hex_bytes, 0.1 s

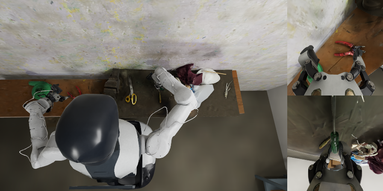R 147 1167 372, 10 99 -5, 70 -4 72, 23. L -637 1052 302, 35 61 71, 70 34 -63, 111. Camera 1242, 0 97 24, 100 0 0

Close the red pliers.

7D27958138397E18F0FFF7BF82983E7907798BA133
